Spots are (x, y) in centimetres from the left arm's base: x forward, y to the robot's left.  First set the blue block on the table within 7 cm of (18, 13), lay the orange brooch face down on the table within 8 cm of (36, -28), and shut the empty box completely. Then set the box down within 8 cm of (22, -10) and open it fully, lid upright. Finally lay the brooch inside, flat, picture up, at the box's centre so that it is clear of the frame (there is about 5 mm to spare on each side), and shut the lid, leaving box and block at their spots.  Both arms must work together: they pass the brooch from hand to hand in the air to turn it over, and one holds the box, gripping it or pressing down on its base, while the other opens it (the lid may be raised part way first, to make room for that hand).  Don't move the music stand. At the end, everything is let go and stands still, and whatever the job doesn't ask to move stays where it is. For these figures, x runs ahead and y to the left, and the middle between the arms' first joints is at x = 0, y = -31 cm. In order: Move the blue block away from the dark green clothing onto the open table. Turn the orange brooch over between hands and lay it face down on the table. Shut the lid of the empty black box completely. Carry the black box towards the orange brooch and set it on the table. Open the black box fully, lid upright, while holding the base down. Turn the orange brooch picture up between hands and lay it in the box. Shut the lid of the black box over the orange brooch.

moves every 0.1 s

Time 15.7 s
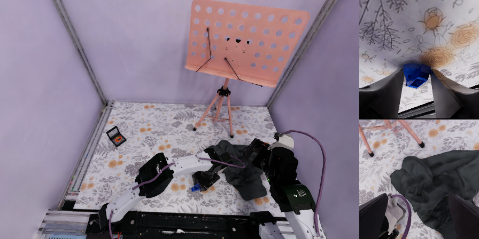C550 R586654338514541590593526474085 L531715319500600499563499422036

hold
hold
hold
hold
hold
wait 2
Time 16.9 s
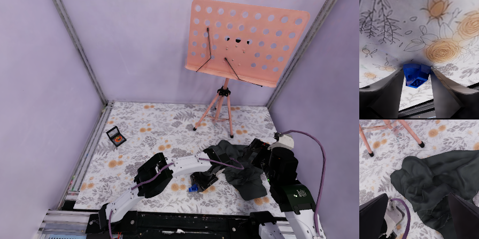C550 R586654338514541590593526474085 L528715319497600498560500420036

L457474509503510495490
L459473514504509492490
L475477515505507491490
L475480513504507491490
L473484511504508492490
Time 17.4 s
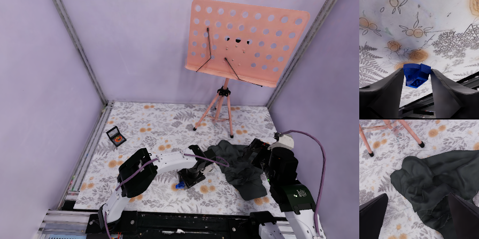C550 R586654338514541590593526474085 L510710320496600498552500415036

L462485508503508494490
L467484507503507494490
L469482509503507493490
L468484509503508493490
L460486507503508495490
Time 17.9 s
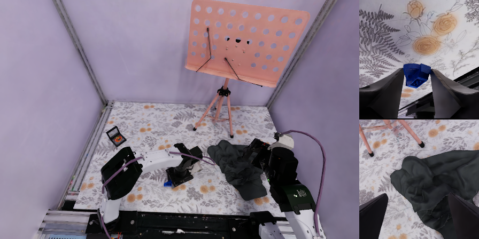C550 R586654338514541590593526474085 L495708321496600497546499411036

L466487506503507495490
L467487506503507495490
L465488506503508495490
L458489505502509495490
L465489505502507495490
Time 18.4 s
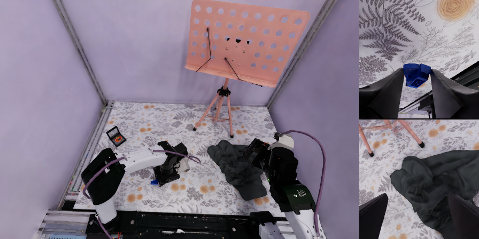C550 R586654338514541590593526474085 L480706323496600497541499409036

L466490506503508495490
L464492505503509495490
L455495503502510496490
L465495503502508496490
L467496505503509496490
